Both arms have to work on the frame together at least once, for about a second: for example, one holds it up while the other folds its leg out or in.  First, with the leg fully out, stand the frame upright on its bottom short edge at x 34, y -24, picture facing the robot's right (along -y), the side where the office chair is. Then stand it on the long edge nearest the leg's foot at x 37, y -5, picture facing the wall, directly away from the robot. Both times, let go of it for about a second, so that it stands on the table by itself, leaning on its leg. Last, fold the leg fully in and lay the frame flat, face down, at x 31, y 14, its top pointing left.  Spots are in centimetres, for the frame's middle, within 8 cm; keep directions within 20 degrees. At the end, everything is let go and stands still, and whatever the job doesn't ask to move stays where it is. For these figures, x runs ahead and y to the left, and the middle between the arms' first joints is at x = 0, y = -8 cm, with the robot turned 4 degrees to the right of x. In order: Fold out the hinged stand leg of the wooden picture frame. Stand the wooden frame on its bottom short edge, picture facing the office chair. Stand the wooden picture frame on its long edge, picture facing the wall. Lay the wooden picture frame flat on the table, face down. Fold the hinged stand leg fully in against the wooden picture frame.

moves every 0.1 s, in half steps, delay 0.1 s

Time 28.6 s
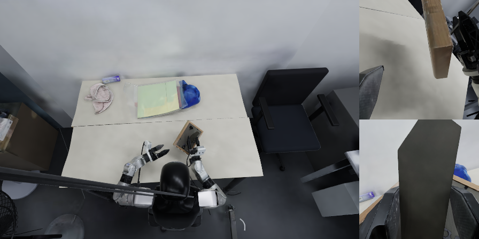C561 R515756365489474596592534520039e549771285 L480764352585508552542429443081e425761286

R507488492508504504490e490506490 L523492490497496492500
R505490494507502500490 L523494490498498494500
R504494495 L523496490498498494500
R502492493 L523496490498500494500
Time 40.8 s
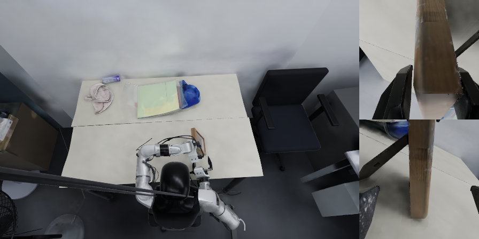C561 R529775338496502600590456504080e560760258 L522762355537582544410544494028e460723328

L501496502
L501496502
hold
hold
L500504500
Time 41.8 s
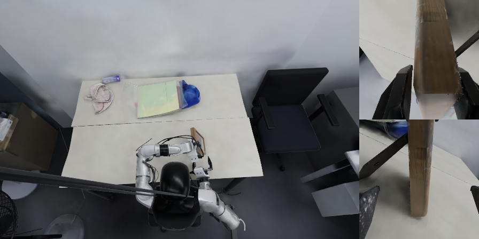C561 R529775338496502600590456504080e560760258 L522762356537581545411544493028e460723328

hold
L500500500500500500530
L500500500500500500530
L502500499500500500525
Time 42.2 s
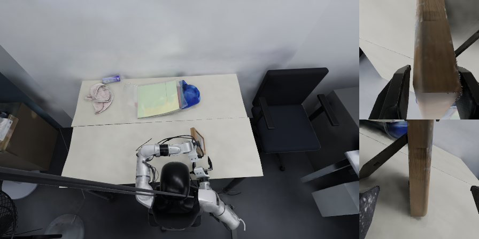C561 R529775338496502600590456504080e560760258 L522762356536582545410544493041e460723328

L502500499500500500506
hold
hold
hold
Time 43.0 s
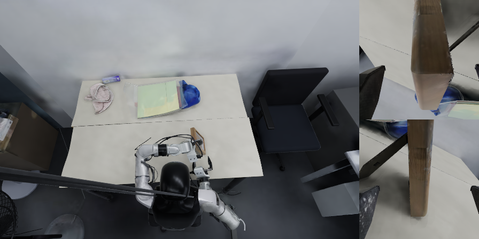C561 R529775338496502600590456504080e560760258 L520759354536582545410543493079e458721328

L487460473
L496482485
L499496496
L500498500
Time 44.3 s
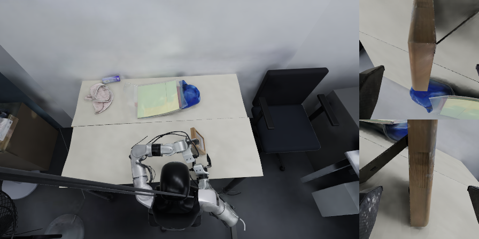C561 R528776344496501600590456504074e559763262 L514752351538583540413547486080e451719327

R502520552497502500479 L473494491469494479500
R501510560498502501488 L463492491463490475500
R503510553 L467490490466492476500
R504508535 L480492493477496483500
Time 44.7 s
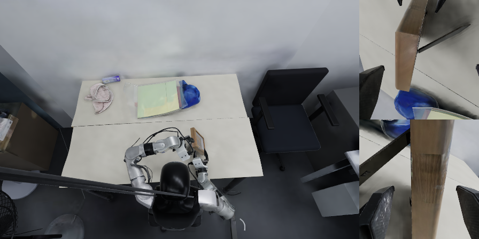C561 R528779353496502600589455504053e556767269 L508751350546584527420553472080e443721325

R503506518498502501460 L482492493477496483500
R503502508500502500460 L481494492477496483500
R502498506501502502460 L476494495477494483500
R499498506500500500473 L488494494484498489500
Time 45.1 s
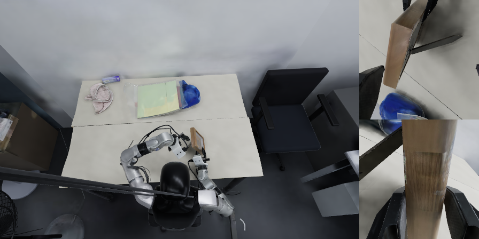C561 R528780356497503600589455504028e556768272 L504751350552583519426555462080e439723324

R498500504500500500473 L491494494488498491500
R498500504500500500473 L488496494487498493500
R500500503 L485498494484496489500
L486496495484496489500
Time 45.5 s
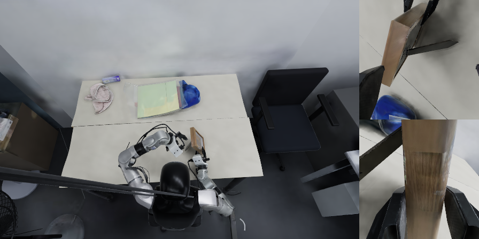C561 R528780356497503600589455504028e556768272 L501750349557581513431556454080e436724322

L486496495484496489500
L491496494490498493500
L496498495494500495500
L499500496
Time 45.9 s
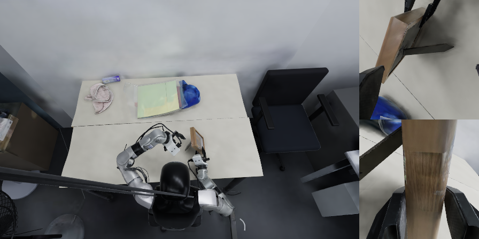C561 R528780356497503600589455504028e556768273 L499749349561579509435556448080e434725321

hold
hold
hold
hold
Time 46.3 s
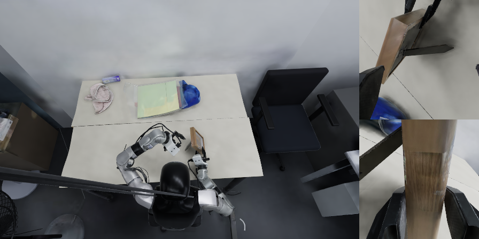C561 R528780356497503600589455504028e556768273 L499749349562578508435556448080e433726321

hold
R492490499499494506490 L504496499498498497500
R480482497499488508490 L508494497494494492500
R470466493499476516490 L502490496488490484500
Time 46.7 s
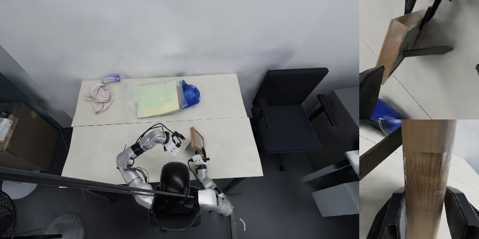C561 R528780356496503600590456505028e556767273 L499749349562578507436556447080e433726320

R463452488501468522490 L494488495484486479500
R468444484502464526490 L486486495482486476500
R468436484505460529490 L482484493481486475500
R469438483505460529490 L481484492478486471500
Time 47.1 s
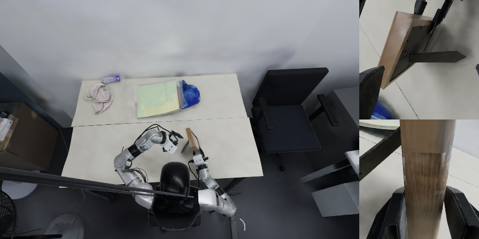C561 R522776354478507597591467523028e559765272 L497748348570571506448557436080e430727318

R469440483505460529490 L481484492480488470500
R472440483503460530490 L483482491478490469500
R475442484503462530490 L484482492477492470500
R477446483503462530490 L482480493474492469500
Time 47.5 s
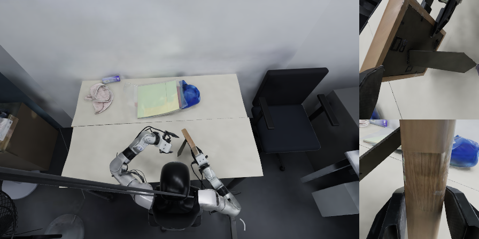C561 R517769350455504589587482545028e563761272 L493746347581559503463554424080e425730314

R479450483503462530490 L482482496473492471500
R483454485502462529490 L481482495470492470500
R485454487503462530490 L481482495468494469500
R487456487502464529490 L482482496467494470500
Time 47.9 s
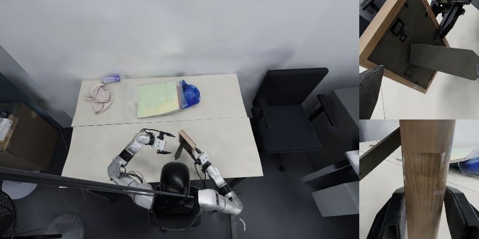C561 R513763347436497577577497564028e565759273 L490744346590544498476545414080e422733310

R491460489500464530490 L482484499465496471500
R494462489499466528490 L482484499464496472500
R496464491501468527490 L483486501461496472500
R496466491499468526490 L487488500459498473500
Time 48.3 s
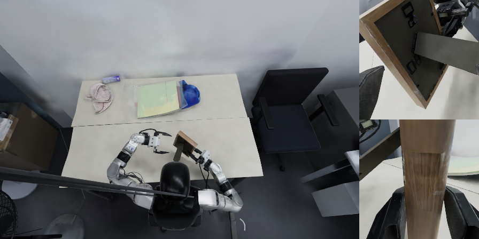C561 R510759344422488561560511579028e565759277 L486742347596528494486528405080e421735308

R496468491499468526490 L487488500459498473500
R496470491498470527490 L488490501459498476500
R496472491497470525490 L488490501457498477500
R498472491497472525490 L490490503457500477500
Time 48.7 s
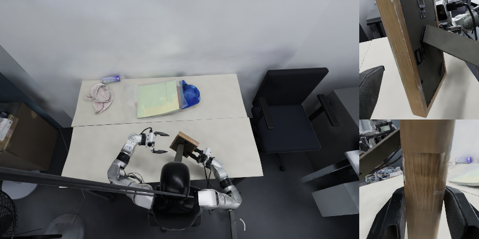C561 R509755343414478545542520589028e565759281 L483741347599512492491507401080e421738308

R498472491495472524490 L488492501459500479500
R502478496499482518490 L493494500472500486500
R502478496499482518490 L493496500472500486500
R501476494499480518490 L496496501468500484500
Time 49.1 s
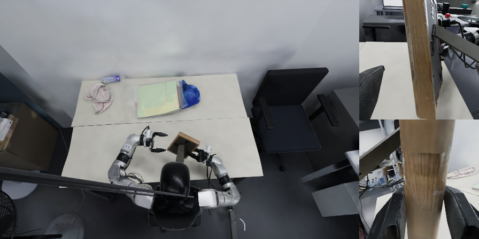C561 R508752341411469533525527593028e564760284 L481740348600500492492487401080e422739307

R500476497499484516490 L496496501472498486500
R500482503500486513490 L496500498477500490500
R497486510501488514490 L495506496478500491500
R500486510501492512490 L496506498485500494500
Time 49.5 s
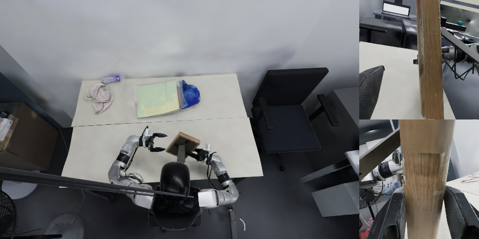C561 R507750340410463525514530594028e562761287 L480740348599492494492472404080e422740307

R505490506500498507490 L498504497492500496500
R507490502
R506488501 L502500496
R506488501 L502498496
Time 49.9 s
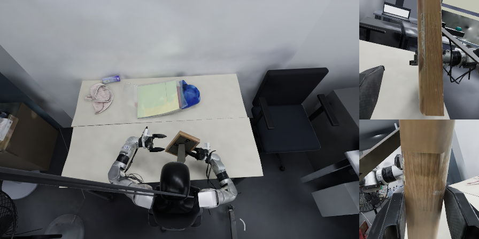C561 R507750341411461523510532594028e561761289 L480740349599490495492468406080e421741306

R506488501 L502500496
R504490502
R504492502
R504494502
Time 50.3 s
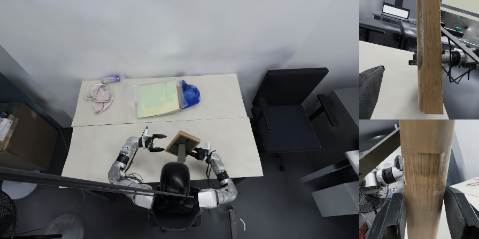C561 R507750341411460523510532594028e561761289 L480740348599489495492468406080e421741306

R501494502
hold
hold
hold
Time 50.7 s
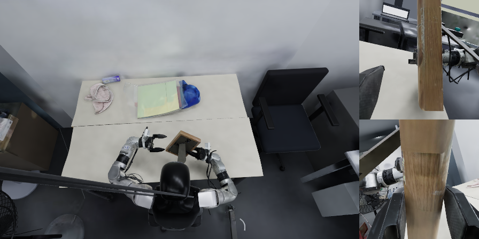C561 R507749341412459523510531595028e561761289 L480740348599489495492468406080e421741306

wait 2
L523498497500502503484
L542498496501502504484
L545498493501504504491
L541500494501502504487
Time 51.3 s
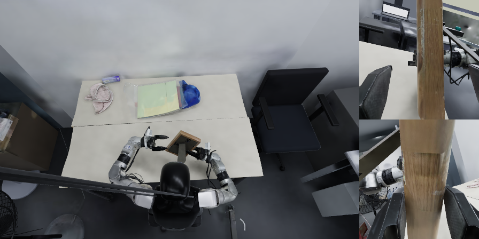C561 R507749341412459523510531595028e561761289 L483740348599490495492468406066e422741307

L535500496501502504488
L532500496500502503493
L525502496
L520502497
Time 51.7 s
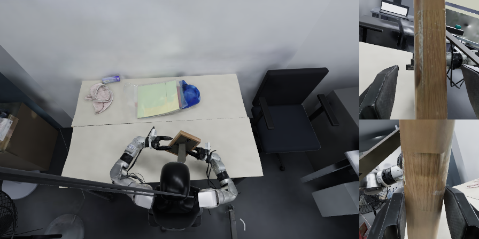C561 R507749341412459523510531595028e561761289 L489740347599492494491467406054e423742309

L519500498
L520498497
L520500497
L522500496
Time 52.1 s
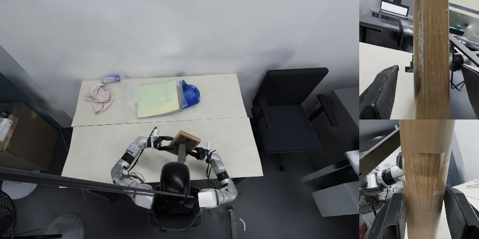C561 R507749341412459523510531595028e561761289 L492739347599492494492467406054e424742309

L516500498501502502460
L509500498501502502460
L504500499501502502460
L505500496501502502473
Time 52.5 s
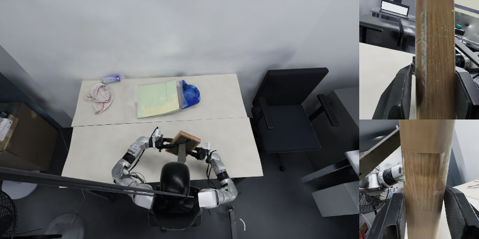C561 R507749341411459522510530595028e561761289 L494739347600492494492467406028e425742310

L505500496501502502473
L505500496501502502473
L503502498
L503502498
hold
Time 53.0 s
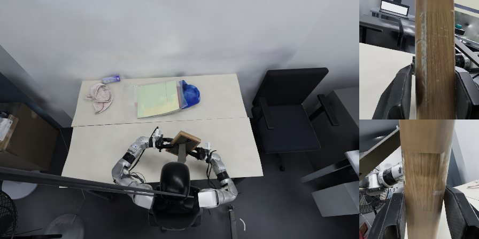C561 R507748341412459522510530595028e561761289 L494739347600492494492468406028e425742310

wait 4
R500502500500498500525
R500502500500498500525
R500502500500500500522
R499506498497500500505 L498490504504498495490
R499506498 L498490504
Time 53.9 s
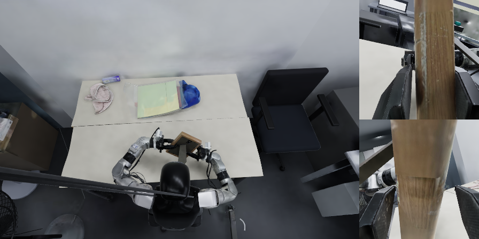C561 R508748342412459522510530595051e561761290 L494741346600494493491467406028e425742310

L497492502
L497496502
R518512494
R540520490
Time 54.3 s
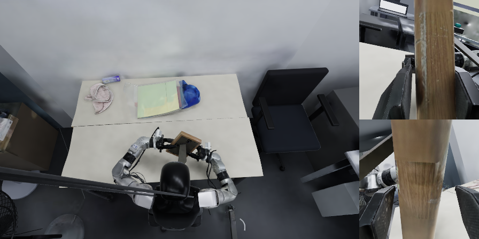C561 R508748342412459523511530595052e561761289 L494740346599493493491468406028e425743310

R557526489
R564522491
R538522496501504494460 L499514508505496514490
R511520501500504490460 L498530517513494527490
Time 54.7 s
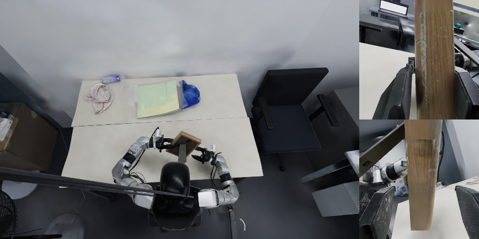C561 R515753339411460522510531594045e563760287 L494740347600493493491468406028e425742310

R491520502499504486467 L495534524518490539490
R484524499497504482486 L493534528517490542490
R479524496497504482500 L492526529517490542490
R478524494497504482500 L493524528517492542490
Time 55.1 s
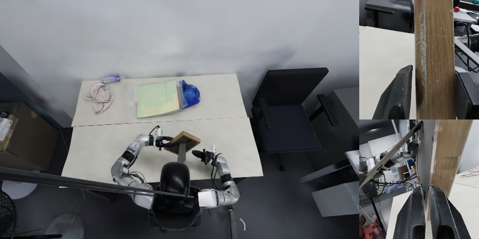C561 R515756339409466525514532594003e563760286 L493743350599512498501477403028e425738312

R476526495497504482500 L490526530517490542490
R476528498497504482500 L489526531517490542490
R473532501497504482500 L487526530517490542490
R471534502495502481500 L487526530518490544490
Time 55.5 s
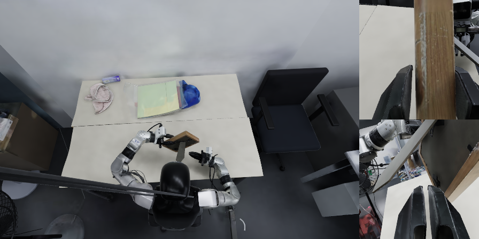C561 R511760339407474527519532593002e564760285 L493745354595532503508487401028e426734314

R467538503495502481500 L485528529518490544490
R465538504497502480500 L486528528520492543490
R462542506499502478500 L483532528520492543490
R459544509499502476500 L482534526523494543490
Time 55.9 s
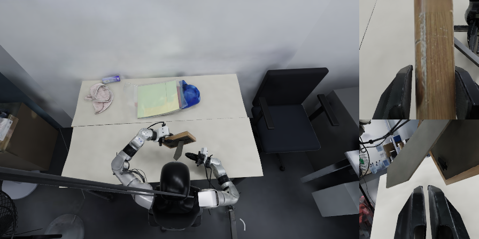C561 R506766339406485530524532592002e563761285 L491749358585552511512500401028e427729316

R454548510499502476500 L477540525523494543490
R452552509498502474500 L472544526523496543490
R447554510499502473500 L464554525524496542490
R450554510500502470500 L460556523526498541490
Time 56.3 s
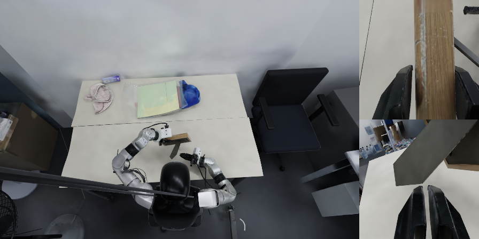C561 R498773341405498531529529591002e560762288 L488754361570568519512515402028e429726317

R465540504500502480500 L467540520520500530490
R468530502501502484500 L471536515516498521490
R467520503500500490500 L476534511514498515490
R464516502500500490500 L476536508513498513490
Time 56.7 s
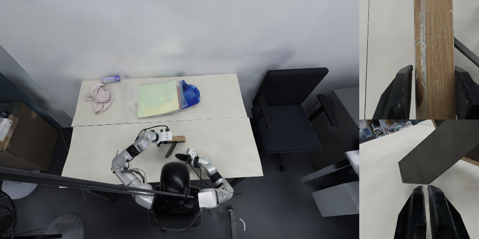C561 R491780343406510533535524591002e557764291 L483763362558578526507526404028e428727317

R470512500501500492500 L480528510511500511490
R482510499500500493500 L486522511509498508490
R489502499 L490518510508498507490
R494500499 L493516510506498505490
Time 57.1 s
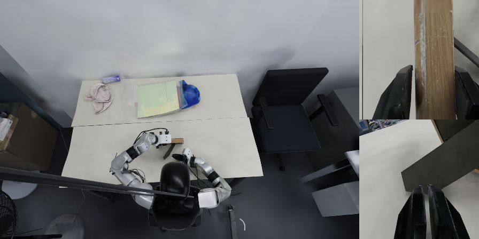C561 R487782343407514534536523590002e555765293 L481768362555579528506529405028e427729316

R496498498 L494516509505498504490
R496498498 L494518509505498504490
R496498498 L493512510505498504490
L496508511505498504490
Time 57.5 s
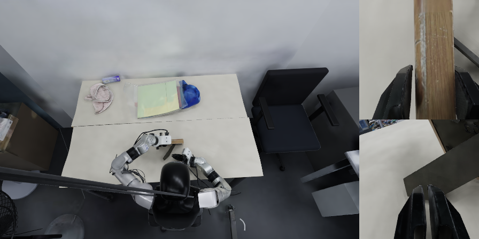C561 R486783343407515533536523590002e555765293 L481771362555579528505530405028e427730315

L494508509505498504490
L494508509505498504490
L493508508
L492508509
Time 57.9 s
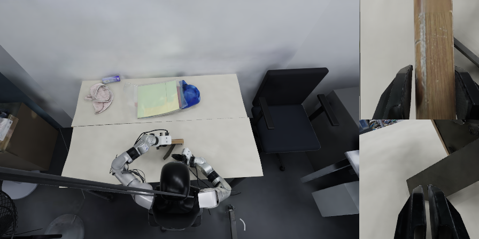C561 R486782343407515533536523591002e555765293 L481771362555578529505531405028e427730315

L493508508
L493508508
L493508508
L492506506
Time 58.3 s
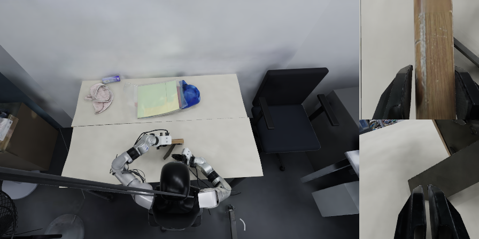C561 R486782343407515533536523591002e555765293 L482771363555578529505532405028e427731315

L492506503
L496504501
L496504501
L497504500
